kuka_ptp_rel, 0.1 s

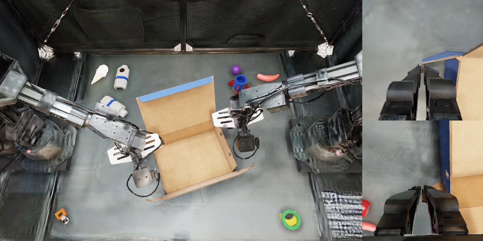R joints -5 0 36 -9 51 -98, 58 -163 65, 13 1 -99, -14 99 -1, 2. L joints -12 9 26 7 59 51, -44 140 64, 11 6 -99, 37 -93 -1, 2. Camera -295 -15 828, 43 2 -90, 1 -100 -2

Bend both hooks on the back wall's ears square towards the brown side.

R: PTP_REL {A1 0.61, A2 0.49, A3 -0.60, A4 -0.55, A5 0.69, A6 4.03}
R: GRIP(0.0)
L: PTP_REL {A1 0.17, A2 0.85, A3 -1.13, A4 -0.23, A5 1.04, A6 -3.49}
L: GRIP(0.0)
